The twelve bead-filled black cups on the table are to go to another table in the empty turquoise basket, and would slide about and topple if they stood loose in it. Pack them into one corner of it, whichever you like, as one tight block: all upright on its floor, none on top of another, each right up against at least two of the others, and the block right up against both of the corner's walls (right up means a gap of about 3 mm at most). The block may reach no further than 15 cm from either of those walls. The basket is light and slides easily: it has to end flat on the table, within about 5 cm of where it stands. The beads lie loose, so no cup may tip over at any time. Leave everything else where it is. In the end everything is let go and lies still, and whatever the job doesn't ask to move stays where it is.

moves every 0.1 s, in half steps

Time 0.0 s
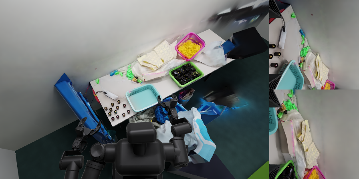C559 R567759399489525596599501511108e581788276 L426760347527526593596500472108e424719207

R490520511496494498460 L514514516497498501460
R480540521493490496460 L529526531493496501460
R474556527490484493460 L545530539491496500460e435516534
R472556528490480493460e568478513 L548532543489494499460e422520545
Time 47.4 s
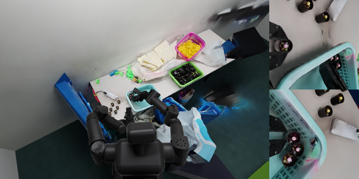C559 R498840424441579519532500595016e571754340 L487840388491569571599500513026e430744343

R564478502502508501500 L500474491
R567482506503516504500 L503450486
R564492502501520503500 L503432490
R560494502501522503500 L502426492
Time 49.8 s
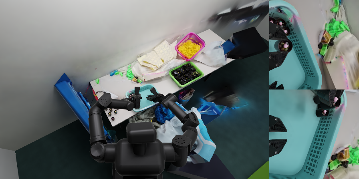C559 R537834428451574546568499573016e602757326 L509817428505570572600500493026e442726351

L514530521
L512534520
L506522510e505528494
L502520505e497530494
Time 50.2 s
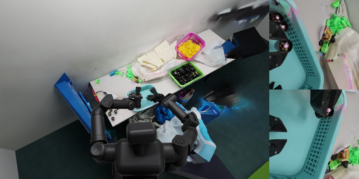C559 R537834428451574546568499573016e602757326 L511822431505569572600501492026e445731350

L500520504499500497500
L501520503
L503514504
L505514503
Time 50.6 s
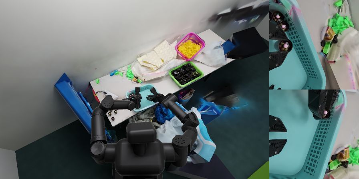C559 R537834428451574546568499573016e602757326 L511826432506570571600500492026e445735349

L504514500
L504512502e499524493
L504512502e499526493
L500510500
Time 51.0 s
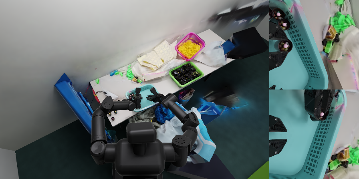C559 R537834428451574546568499573016e602757326 L512828432506570571600500492026e446738348

L500504500
hold
hold
hold
hold
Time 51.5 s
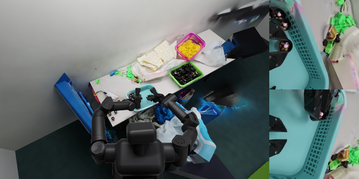C559 R537834428451574546568499573016e602757326 L511829432506570571600500492026e446738348

hold
L502500501500500500490
L502500501500500500504
hold
hold
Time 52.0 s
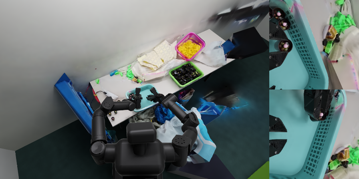C559 R537834428451574546568499573016e602757326 L512829432506570571600500492026e446739348

hold
L500520500
L499538502502500501490
L497546496500500500504
L497542496
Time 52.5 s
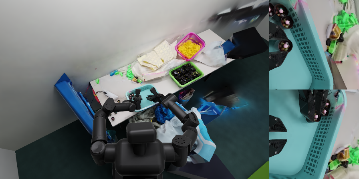C559 R537834428451574546568499573016e602757326 L512835432506569572600499492026e448742347

L498530499
L499524497e504528488
L501512498501500503514e497524489
L496508498500498500513
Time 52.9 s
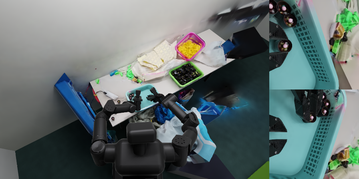C559 R537834428451574546568499573016e602757326 L512838432506569572600500491031e449746346

L496500498498500499510
L496498495
L497470492
L497444492
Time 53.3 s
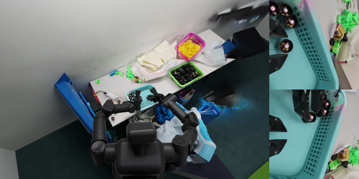C559 R537834428451574546568499573016e602757326 L511835431506570571600500491037e447745346

L497426496501498498500e461474506
L499424497e463474506
L501436498501498498500
L484448487498494499500
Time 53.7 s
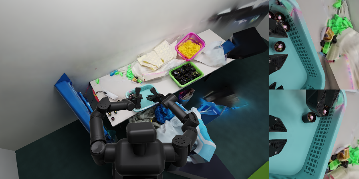C559 R537834428451574546568499573016e602757326 L511822429505570571600500493037e439739347

L466456475498492499500
R476508494 L450466467498492499500
R453516491 L448476461496490498500
R434522488 L444486460496490498500
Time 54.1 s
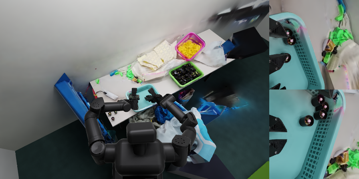C559 R531835427451574546568499573016e599758327 L501816422500571570600500500037e429736345

R434524488 L446492461496490498500
R444526495 L443496459496488500500
R449524503 L444498457496488500500
R462518512 L444502457496488500500
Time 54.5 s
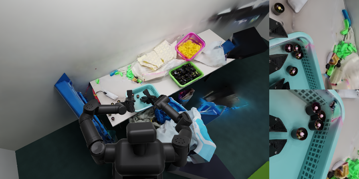C559 R520840427451574546568500573016e591761329 L489815414495573568600499509037e419736341

R467510519 L442504456496486500500
R477504522 L443504454496486500500
R481500519 L443502454496488500500
R483498520 L444502457496488498500
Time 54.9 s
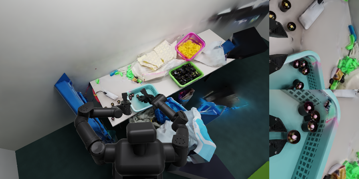C559 R515841430451574546568500573016e585761331 L479815407489575565599500517037e412736337

R483500520 L442502456496488498500
R480500521 L443506454494488499500
R483498520 L442506456496488500500
R485498519 L444512457496488500500
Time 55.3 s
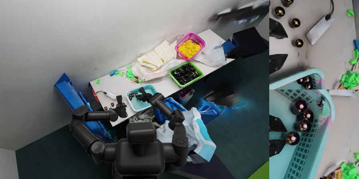C559 R510841434451574546568500573016e579760334 L466816398484577562596499526037e403735330

R489498517 L443518454496490500500
R494500511 L465512473
R500498504 L471518478497496501500
L473522479498496499500
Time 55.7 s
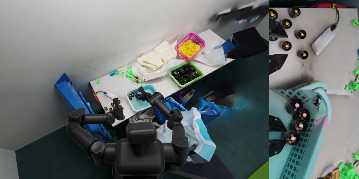C559 R509841435451574546568500573016e576760335 L459819392481578560595499530037e399736326

L468528474497494501500
L482518484e496494498
L491518491e503496504
L496518495
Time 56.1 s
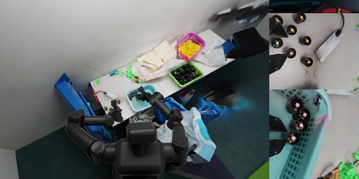C559 R509841435451574546568500573016e576759335 L455823390480579559595500533037e398736324

L495520497
L496518495
L496514495
L496514495
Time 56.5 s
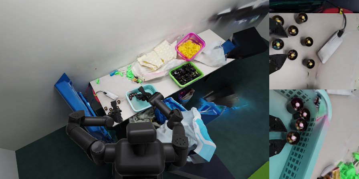C559 R509841435451574546568499573016e576759335 L455826389480579559595500532037e398737324

L496514495
L497514496
L499512497
L498506499
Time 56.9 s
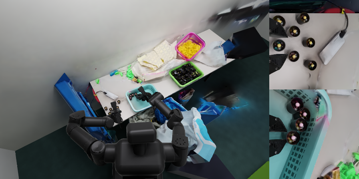C559 R509841435451574546568499573016e576759335 L454828388480579558595500533037e398738324

hold
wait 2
R496500500 L498518499
R494500499 L498536499500498500500
R491500500 L500542496
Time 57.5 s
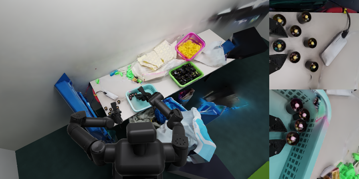C559 R509841435451574546568499573016e576759336 L454832389479578559594500533037e399740324

R493502501 L502538496
R495502502 L499532497
R496500503 L499530497
R495500504 L498522499
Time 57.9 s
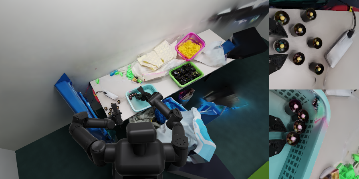C559 R508841435451574546568500573016e575759336 L454838388479579558594500533037e401743325

R495500502 L501518498
R495500502 L501510498500500500481
R496500503 L501504498500500500481
R496500503 L500502500500500500486
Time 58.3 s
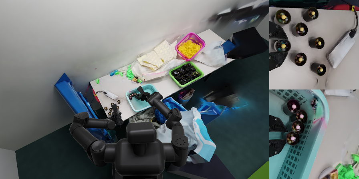C559 R507841436451574546568499573016e574759336 L454840388479579558594500533027e402744325

R497500501 L500502500500500500492
L502500501500500500492
L501500498498500499492
Re504492505 L501474498
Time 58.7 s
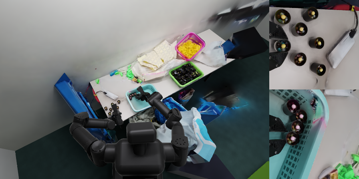C559 R506841436451574546568500573016e574759336 L454840388479579558594500533027e402743325

Re503490506 L501448498
R518492496500498500500 L504428509
R527484487 L509422514
R526484484 L510432512
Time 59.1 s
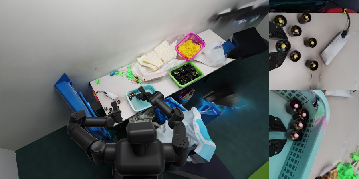C559 R510839435451574546567499574016e579758336 L455827388479579557594500533027e399738325

R530488482499492502500 L518436518503502499490
R541488478499482502500 L526438523503504499490
R539494486500488500500 L524450524
R539494486500484500500 L532462526501504498490e517474527
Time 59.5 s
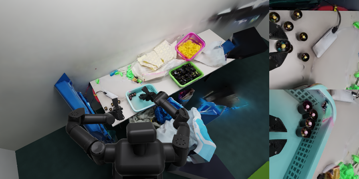C559 R517836431446574540560500580016e588756334 L459818392481579558595500532027e399734327

R541492478500472500500 L541466530500506500490e526474536
R566494482501472498500 L552466543502506501490
R565494484500474500500 L552476543502506501490
R564496482500480500500 L556484545503506499490
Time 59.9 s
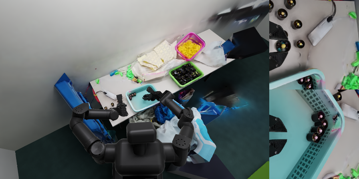C559 R527834427439574529542500591016e595753333 L469813399483579559596500527027e406731334

R565494484500486500500 L556490545503506499490
R540498489500494500500 L556494543500506500490
R514500498 L556494543500506500490e553486537
R496500498 L557492546502506501490e554484535
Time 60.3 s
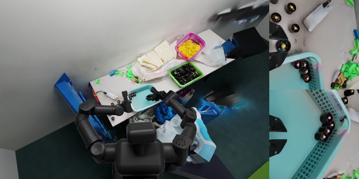C559 R534834426438574527539499592016e599752332 L481813407486579559597500523027e416730341

R495500497 L555494547502506501490
R496500498 L554498544500506500490
R496500498 L554496544503506499490
L556498543503506499490
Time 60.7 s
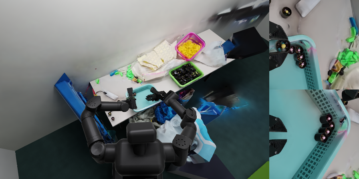C559 R534834426438574526538499592016e599752332 L492813415489579561598500518027e427730346

L555504542500506500490
L554514539
L550522538500504500490
L530518520
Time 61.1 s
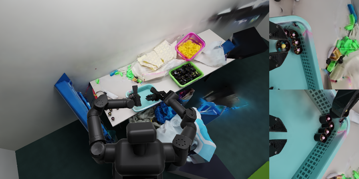C559 R534834426438574526538500592016e599751332 L502816422491579561599500515027e437731349

L517522516
L517532516500502500490
L521536511
L510520507
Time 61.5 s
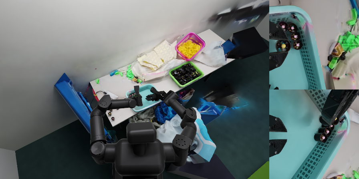C559 R534834426438574526538500592016e599751332 L506821425492579561599500513027e443734349

L504516505
L503520504
L502522501e505524494
L502518501e502524492
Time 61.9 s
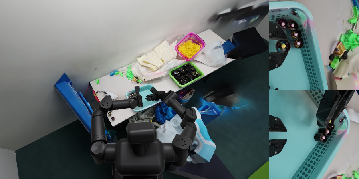C559 R534834426438574526538500592016e599751332 L507825426492579561599500513027e445737349

L502516501
L501512503
L504510502
L502510501
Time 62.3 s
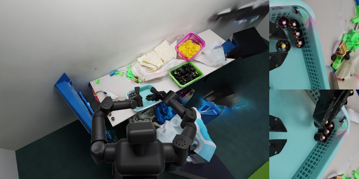C559 R534834426438574526538500592016e599751332 L507828426492579561599500513027e446739348

L501508503
L501504503
Le497510496
Le496508495
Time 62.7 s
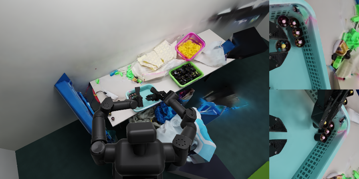C559 R534834426438574526538500592016e599751332 L508829426492579561599500513027e447741348

hold
L495498502
L496498500
L497498501
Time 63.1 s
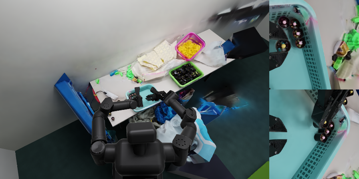C559 R534834426438574526538500592016e599751332 L507829426492579561599500513027e446741347

hold
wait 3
L500520500
L498540499
L499546493
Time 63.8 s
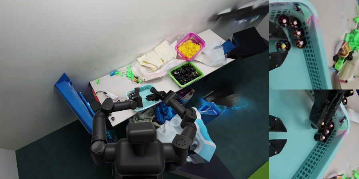C559 R534834426438574526538500592016e599751332 L507833427492579561599499513027e448743347

L499542493
L501530498
L501524498
L504514497500502500514e502518492
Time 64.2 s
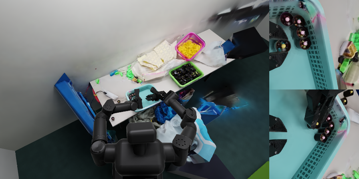C559 R534834426438574526538500592016e599751332 L507838427492579561599500513028e449746346

L502508496500502500512e497518492
L500502496498500499509
L498498495
L500472491
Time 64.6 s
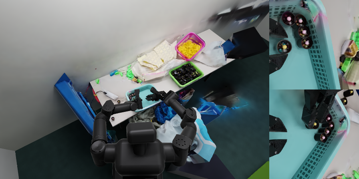C559 R534834426438574526538500592016e599751332 L507838425492579561599500512037e448747345

L501448489
R482508495 L505428496
R464514490 L505424496
R458516485 L503436499503500499500
